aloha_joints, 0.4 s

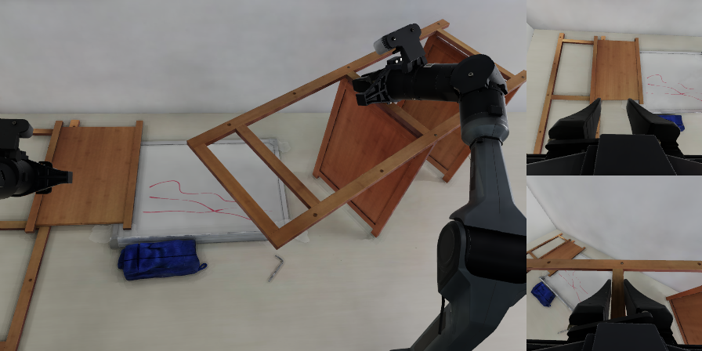R joints -13 101 -103 44 62 -57, 473 -265 351, 66 46 -59, 56 -83 -1, 19. L joints 10 79 -58 -12 40 14, 353 333 214, 56 0 -83, -1 -100 0, 42. Camera -122 1 860, 59 -10 -80, -6 -99 8
[0.175, 1.377, -1.013, -0.213, 0.697, 0.248, 0.42, -0.221, 1.760, -1.793, 0.766, 1.087, -0.988, 0.19]

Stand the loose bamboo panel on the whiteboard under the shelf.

[0.202, 1.513, -1.105, -0.226, 0.712, 0.278, 0.42, -0.138, 1.808, -1.925, 0.575, 0.959, -0.687, 0.00]
